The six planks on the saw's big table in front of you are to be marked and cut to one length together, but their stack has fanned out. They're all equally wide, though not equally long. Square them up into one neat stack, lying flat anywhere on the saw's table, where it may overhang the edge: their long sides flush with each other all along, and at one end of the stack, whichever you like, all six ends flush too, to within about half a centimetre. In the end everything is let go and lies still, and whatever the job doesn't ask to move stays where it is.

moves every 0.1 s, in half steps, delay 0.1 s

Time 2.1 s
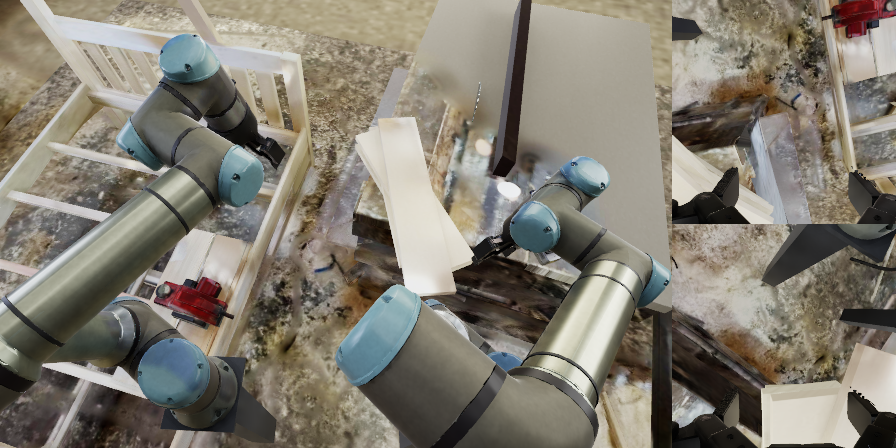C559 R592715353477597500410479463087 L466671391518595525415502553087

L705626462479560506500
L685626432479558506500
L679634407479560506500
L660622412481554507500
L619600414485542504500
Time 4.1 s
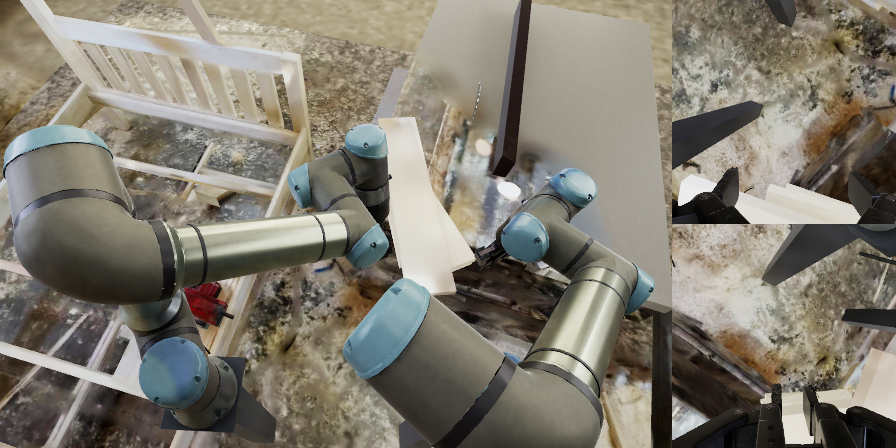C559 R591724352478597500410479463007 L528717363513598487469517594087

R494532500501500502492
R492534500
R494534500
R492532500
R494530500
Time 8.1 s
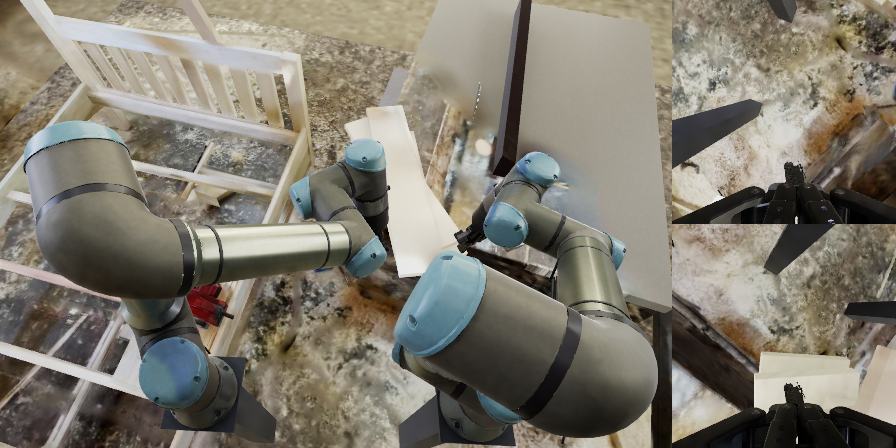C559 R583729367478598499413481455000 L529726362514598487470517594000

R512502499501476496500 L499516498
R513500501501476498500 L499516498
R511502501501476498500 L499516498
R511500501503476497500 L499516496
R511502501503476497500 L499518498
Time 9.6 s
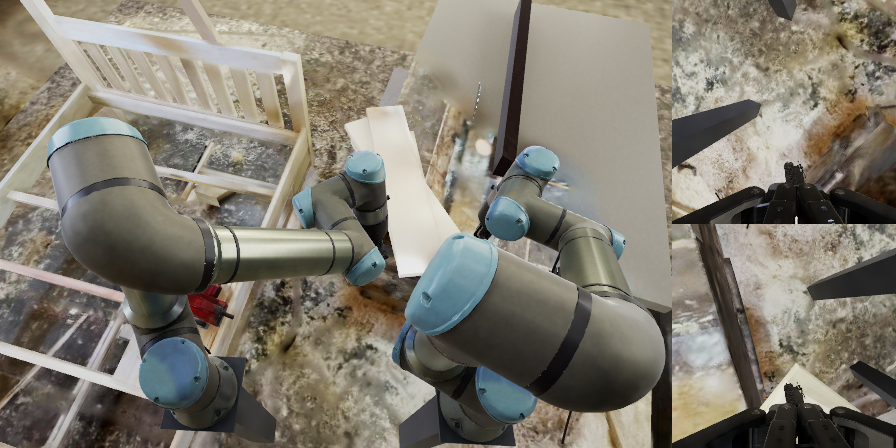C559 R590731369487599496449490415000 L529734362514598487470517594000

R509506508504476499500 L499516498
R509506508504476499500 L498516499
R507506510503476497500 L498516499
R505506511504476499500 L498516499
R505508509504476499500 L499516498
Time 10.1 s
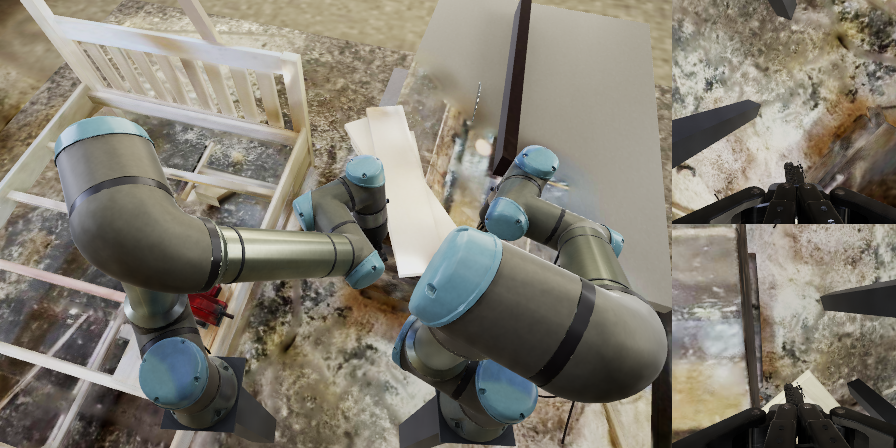C559 R592732371489599497466493406000 L529737362514598487470517594000

R505506511504478499500 L499516498
R505506511506478498500 L499516498
R503508512504476499500 L498516499
R505508511504476499500 L498516499
R501510512504476499500 L498514499
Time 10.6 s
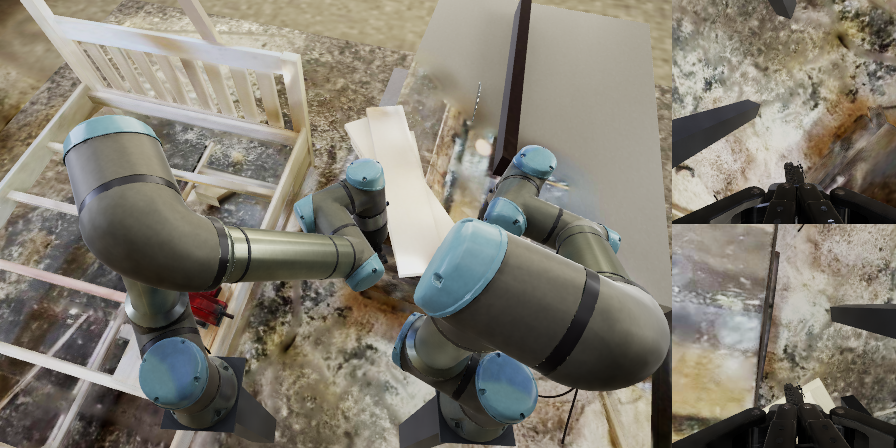C559 R593734374490600498483496401000 L530740362514598487470517594000

R501508512504476499500 L499514498
R501508512504476501500 L499514496
R501508510504476501500 L499516496
R500508515506476500500 L499516498
R498510513504476501500 L498516499
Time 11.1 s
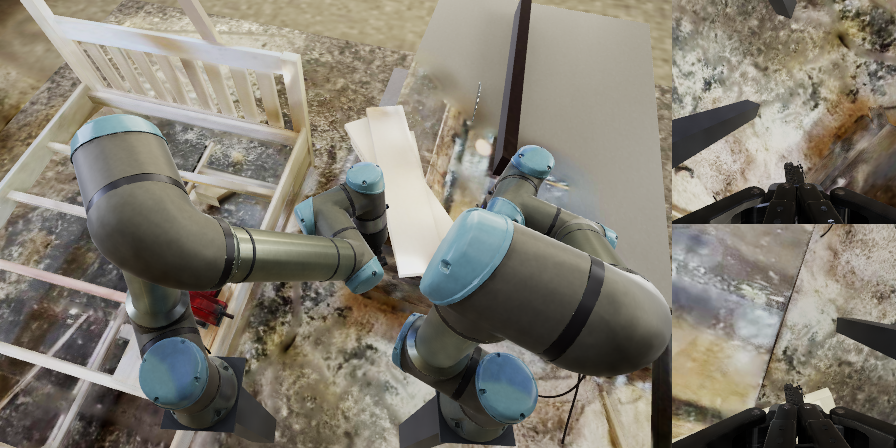C559 R594735376491600500502500400000 L530742362514598487470517594000

R496510514504476501500 L498514499
R498510513504476501500 L497514497
R496510514504476501500 L499514498
R495512512505478503500 L499514498
R494510514505478503500 L499514498
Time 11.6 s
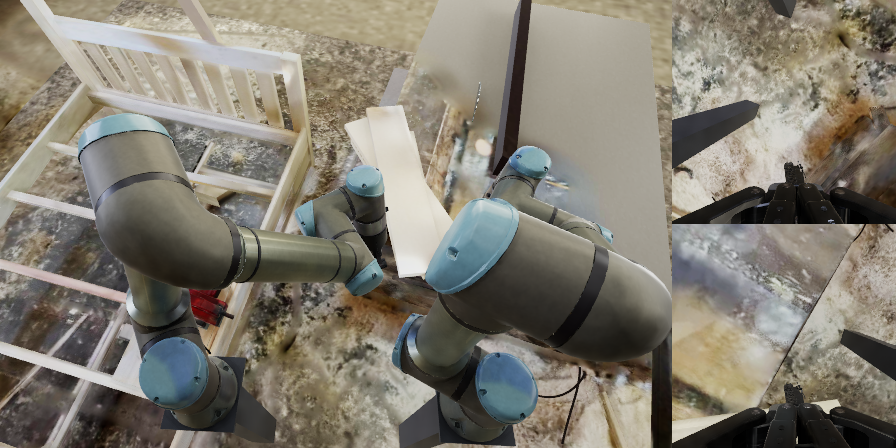C559 R593738379491600501521503402000 L530744362514598487470517594000

R496510514504476501500 L499514498
R496516507502484501500 L497514497
R497518505502492499500 L498512499
R496520501 L497510497
R496520501 L499508498
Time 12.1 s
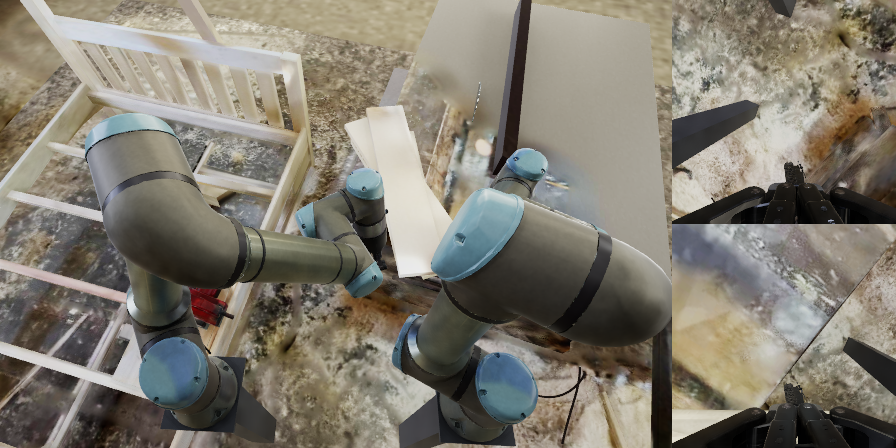C559 R593741381490599502531505405000 L530747361514598487470517594000

R498518499 L499508498
R498516499 L499508498
R498514499 L499508498
R498514499 L498506499
R498514499 L498506499
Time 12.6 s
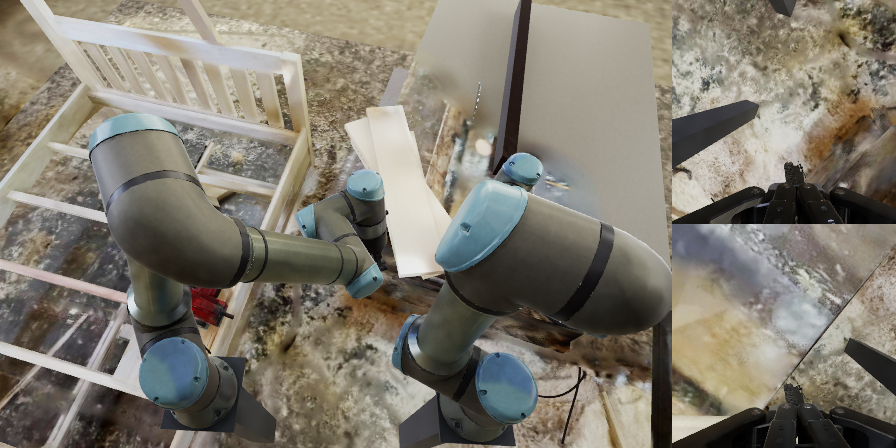C559 R592744381490599502531505405000 L530747361514598487470517594000

R498512499 L498506499
R498510499 L498506499
R500508500 L498506499
R500508500 L498506499
R498508501 L498506499
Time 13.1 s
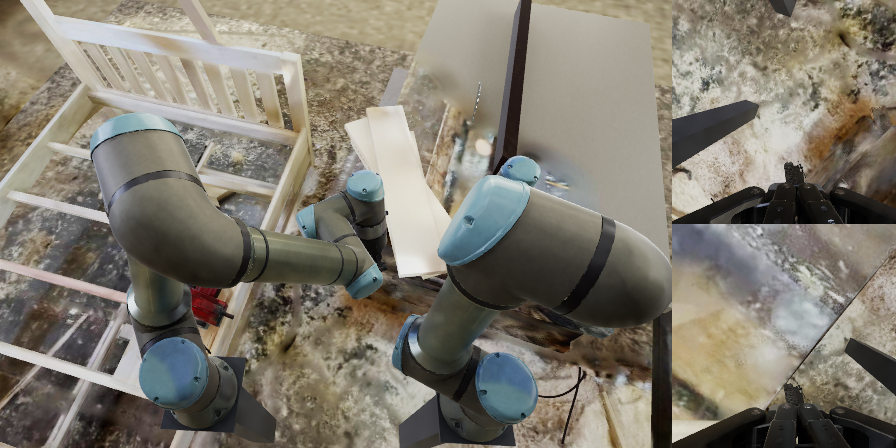C559 R592746381490599502531505405000 L530748361514598487470517594000

R498508499 L498504499
R498506499 L499504498
R499506498 L499504498
R500506500
R499508498 L500502500
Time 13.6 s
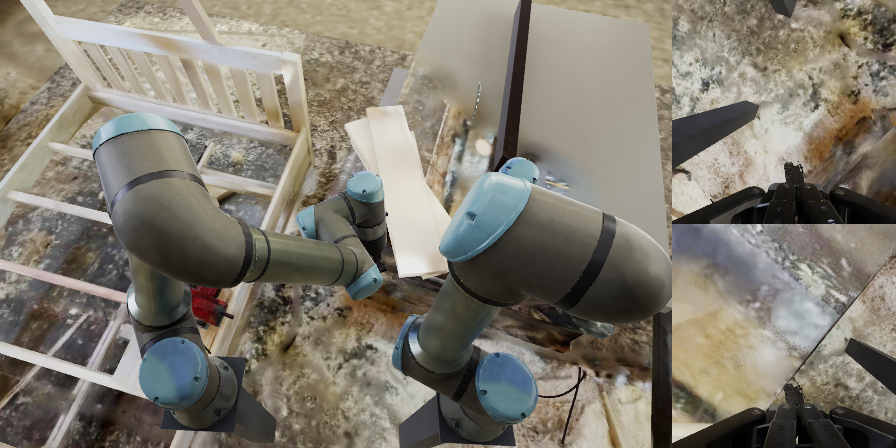C559 R592748381490599502531505405000 L530749361514598486470517594000

R499508498
R498506499 L500504500
R498506501
R498506501
R500506500
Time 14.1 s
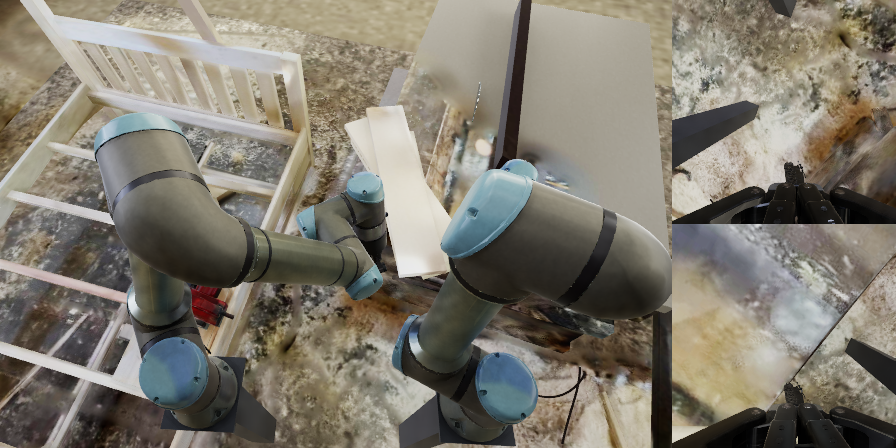C559 R592749381490599502531505405000 L530749361514598486470517594000

R499504498
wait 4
R493498498 L510500505
R488496493 L521500508
R481494493 L531498514
R481494491 L532496511
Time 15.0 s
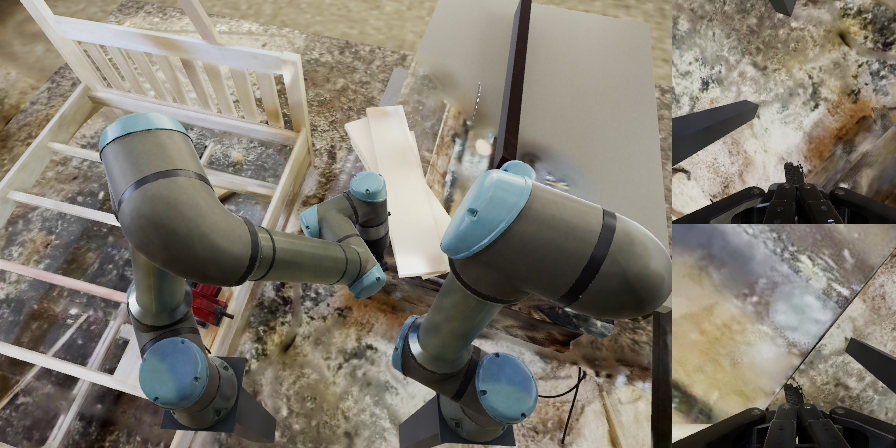C559 R590749380490599502531505405000 L533749362514598486469517594000

R481494491 L533496513
R485496492 L526498509
R491498496 L524496510
R496500499 L526494509
R496500501 L532494511
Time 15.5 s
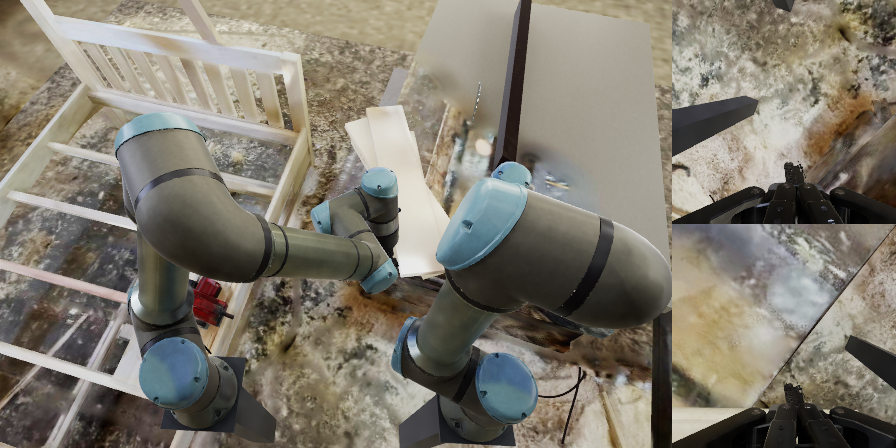C559 R588748379490599502531505405000 L539749365514598486469517594000

L534494511501502498500
L525494507
R499500502 L524492505
R497498503 L529492506501500498500
R497498503 L538490508
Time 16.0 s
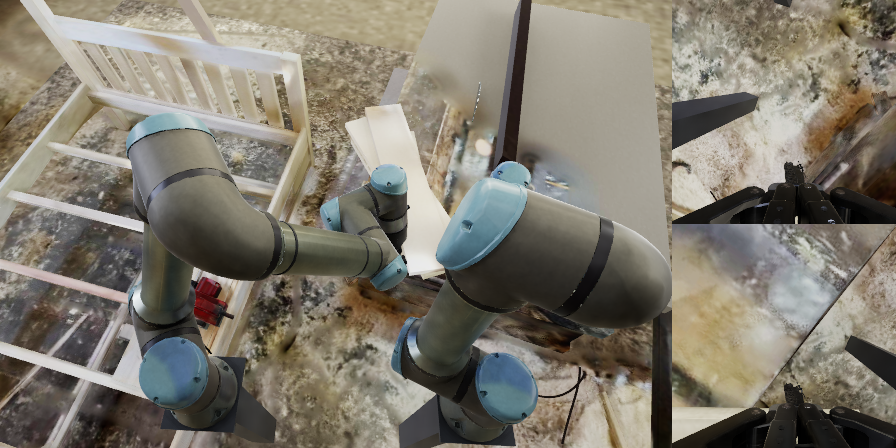C559 R588748379490600502531505405000 L544748366514598487470517594001

R495498504 L539488505501498496500
R497498503 L539488505
R500500500 L500500500500500500500
R500500500 L500500500
L474508495
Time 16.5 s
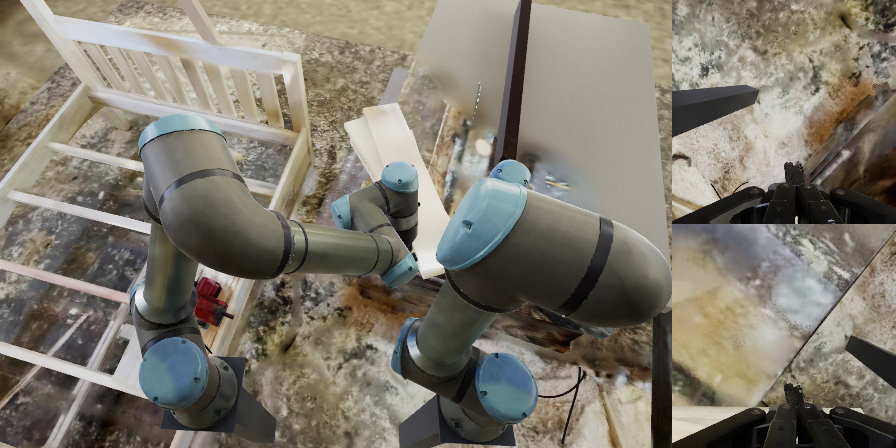C559 R587748379490599502531505405000 L547748366514598487470517594001

L496500499
hold
hold
R507496502499500502500 L507498504
R513492502499500504500 L514500506
R518492503498500507500 L517500508
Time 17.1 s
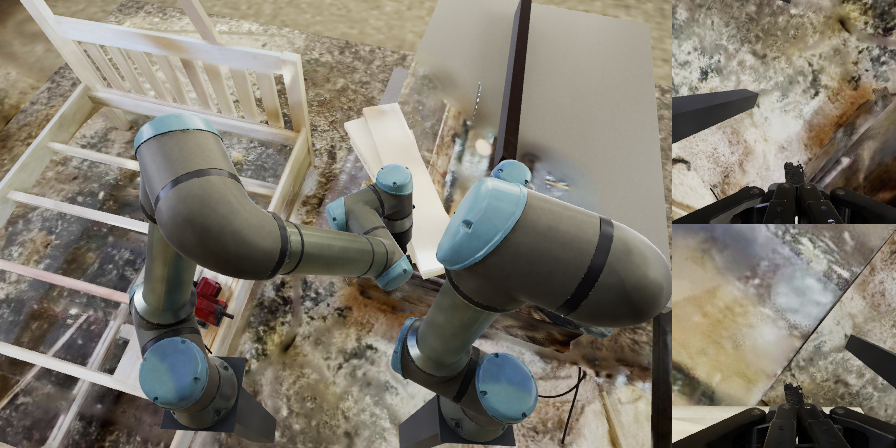C559 R588747380489599501531505405000 L547748367515598487470517594001

R516492504 L514500504499500498500
R516492504499500504500 L511498503
R516492504499500504500 L509498502501500496500
R513494502 L507498502
R511492503 L505496503
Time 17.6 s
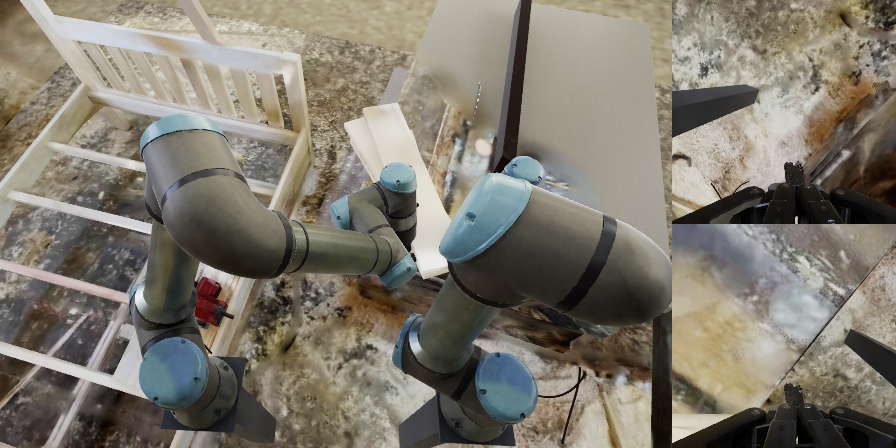C559 R591746380485599501530505405000 L549748367517598487470517594001

R511496501 L507492502
R511494503 L509492502
R511494503 L509492504
R509496502 L511492503
R506496500 L509494504
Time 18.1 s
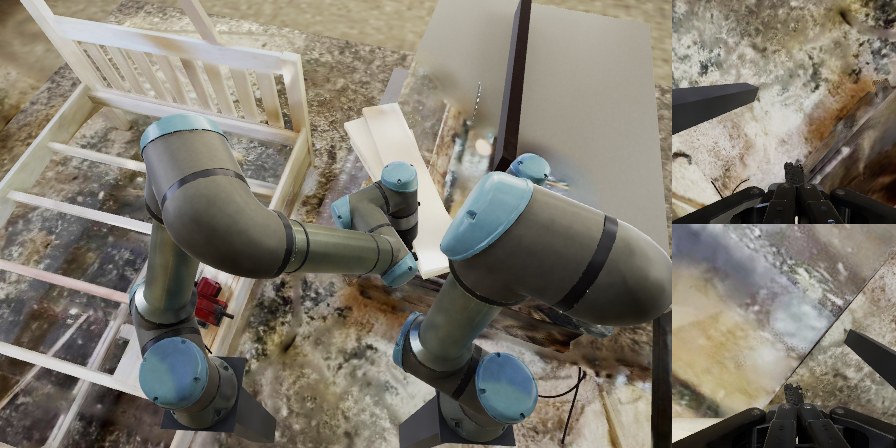C559 R593745381485599500530505405000 L550747368517598487470517594001

R506496500 L509496502
R504496501 L509498502
R504498501 L509498502
L509498502
L507498502
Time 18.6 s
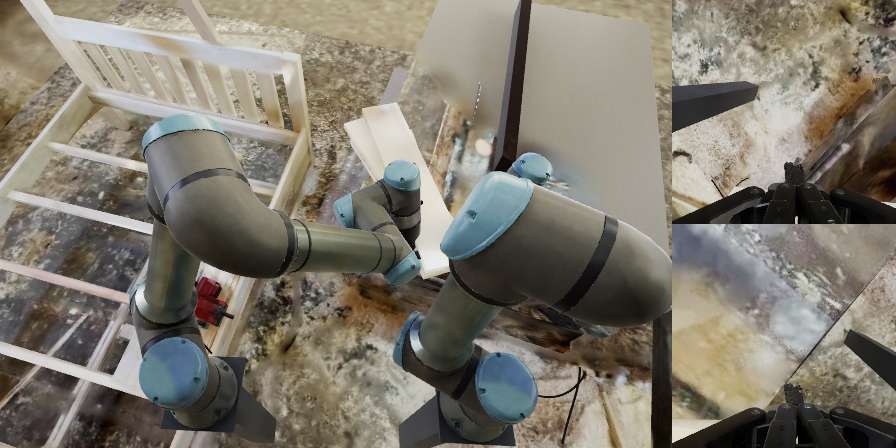C559 R594744381485599500530505405000 L552746368517598487470517594001

L507498502
L507498502
L507498502
L507498502
L507498502
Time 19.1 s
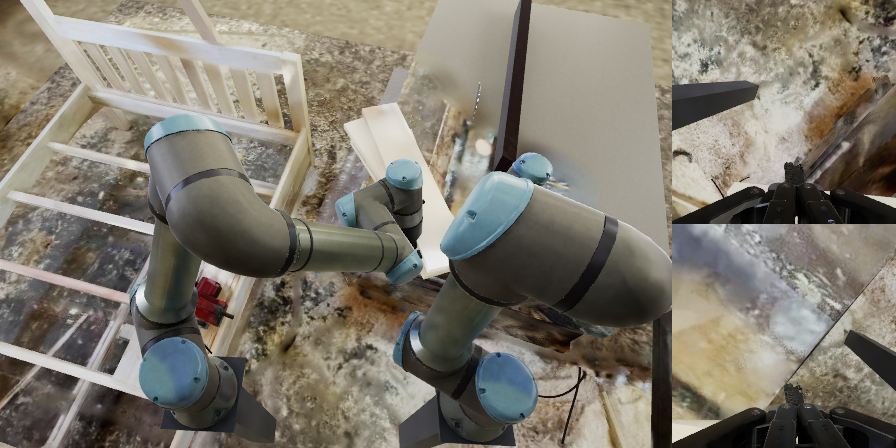C559 R594744381485599501530505405000 L553746369517598487470517594001

L507498502
L507498502
L506498500
L504498501
L506500500
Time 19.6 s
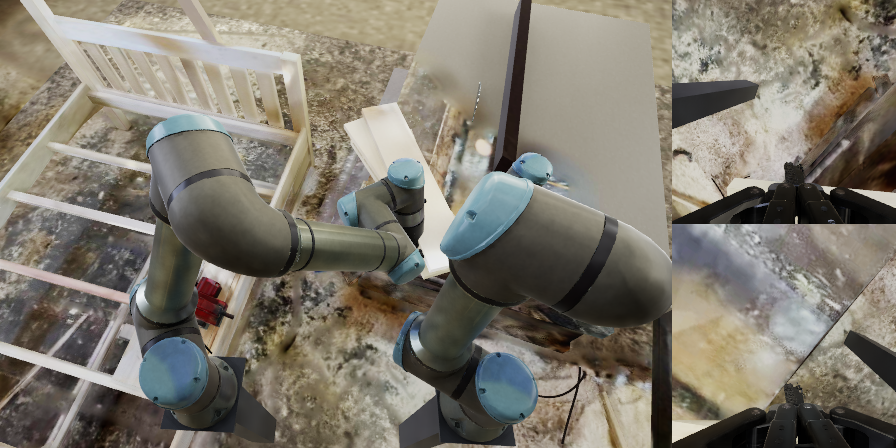C559 R594744381485599501530505405000 L554746369517598487470517594001

L504500501
L504500501
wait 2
R495498497
R491498496
R486496496 L502498499
R485496498 L500496500
R485496500 L500494500
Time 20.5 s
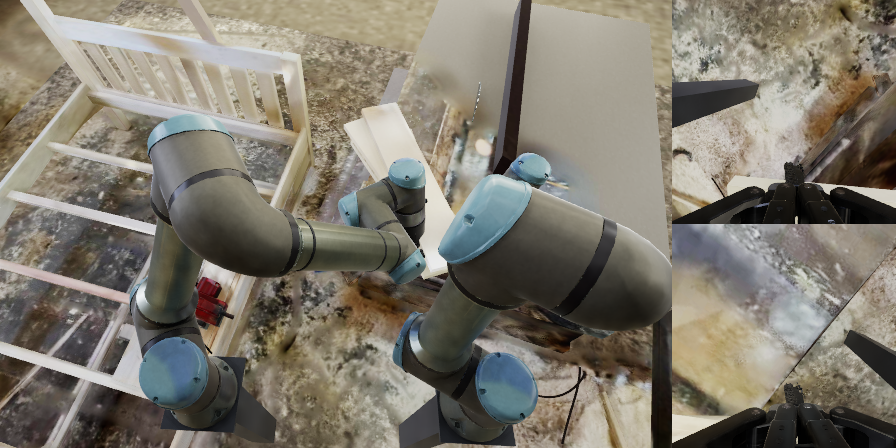C559 R592744380485599501530505405000 L554746369517598487470517594001

R484496501 L500494500
R484496501 L500494500
R481496499 L500494500
R481498499 L500494500
R481498499 L502494499
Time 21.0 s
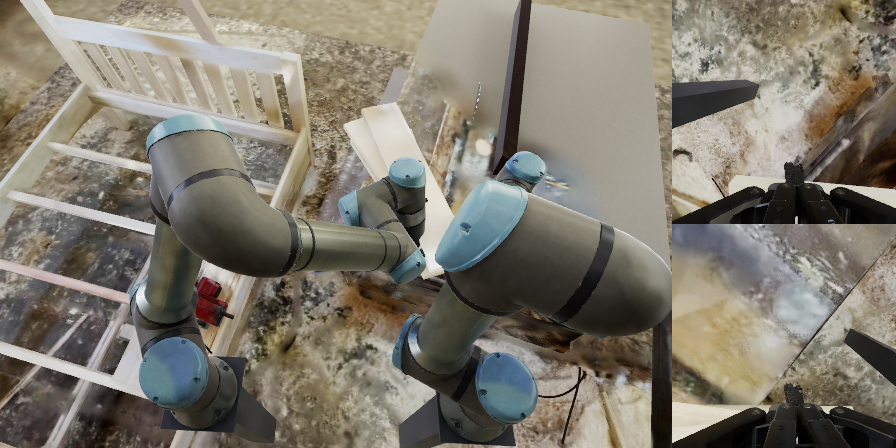C559 R589743380485599501530505405000 L554745369517598487470517594001

R485498500 L502494501
R489500499 L502494501
R498500509500500500500 L491494505
R506502519501500498500 L477494509499500502500
R509502523 L474496510
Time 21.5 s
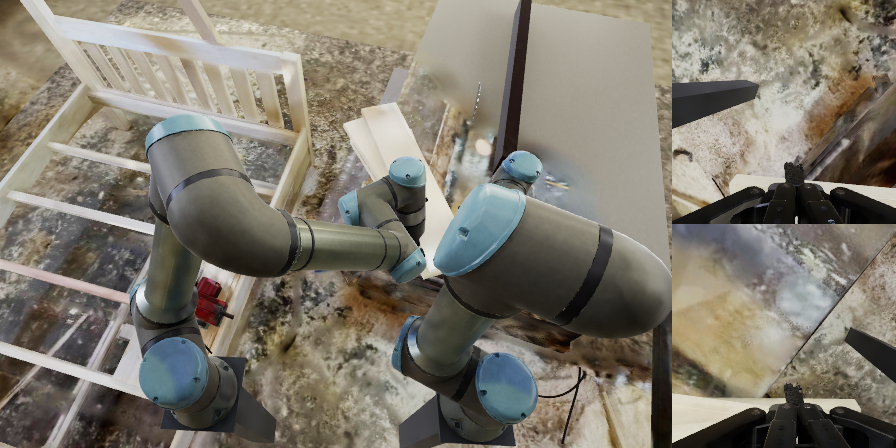C559 R588743382486599501530505405000 L553744370517598487470517594001

R505502524 L478500517
R498502528499500498500 L486500525
R493502533 L484500532502500501500
R493502533 L484502530
R493502533 L484502532
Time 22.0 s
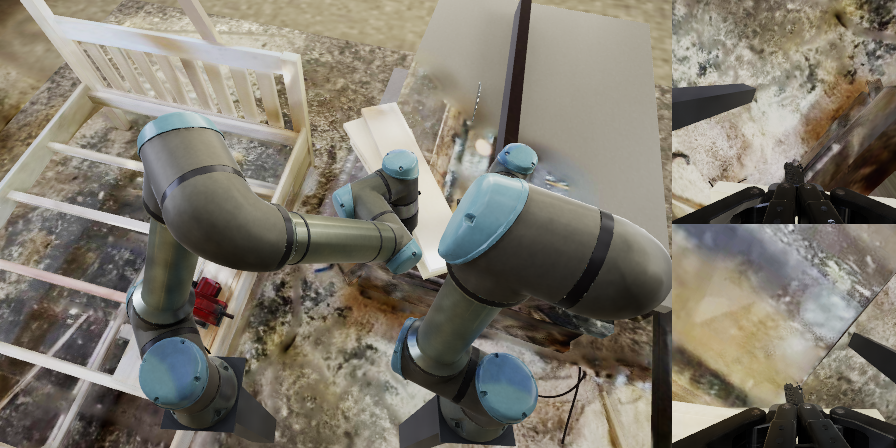C559 R589743388488599501530505405000 L549744375515598488470516594001

R493504533 L484502532
R493504533498500499500 L484504532502500501500
R494502531 L485502527
R494502531 L485504529
R492504531 L485502529
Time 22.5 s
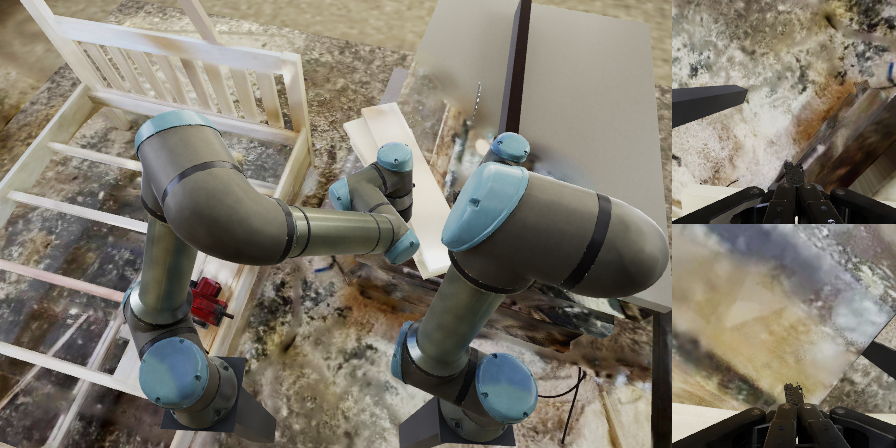C559 R587743395488599500531504405000 L546745381515598489470515594001

R493504533 L484504532
R492504531 L484502530502500501500
R492502531 L484502532
R490502532498500501500 L484502530
R491502534 L484502532
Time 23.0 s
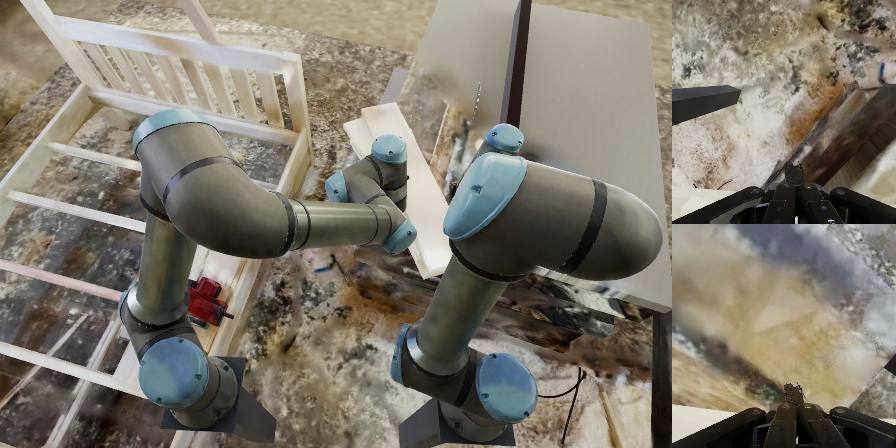C559 R586744402488599500531504405000 L543745388514598490470514594001

R492504531 L485504527
R494504531498500499500 L485504529502500501500
R494504531 L485504529
R493504533 L482502532
R492504531 L484502532
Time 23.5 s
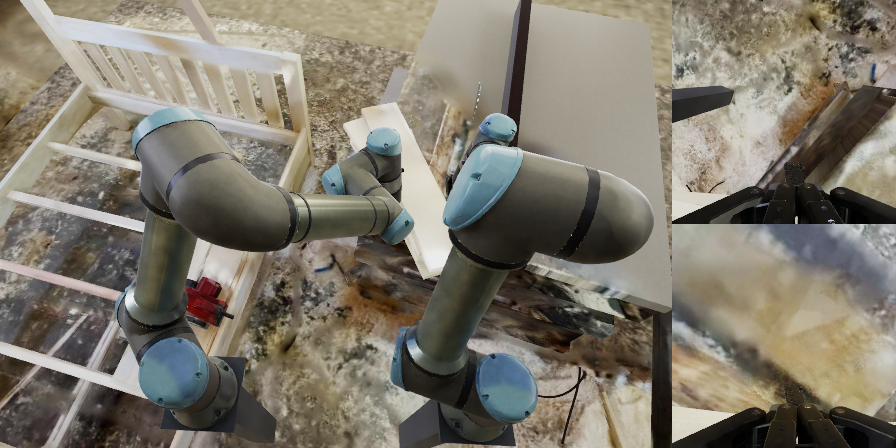C559 R585744410489599499531502405000 L540745395514599491470512595001

R492504531 L484502530501500502500
R492504531 L484502530
R493504533498500499500 L482502532502500501500
R492502531 L484504530
R492502531 L485504529
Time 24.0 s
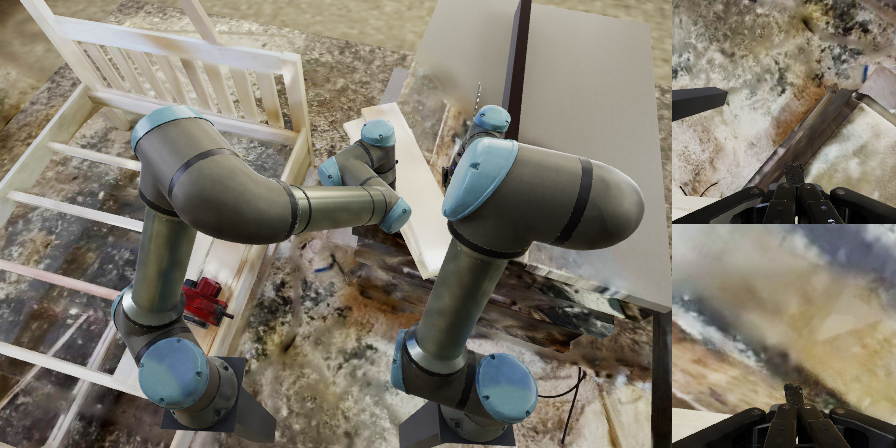C559 R583745417490599498531501405000 L537746402513599492470511595001

R492504529 L485502529502500501500
R492504531 L484502532
R492504531 L484502530
R493504533498500501500 L484504530
R493504533 L484504530501500502500
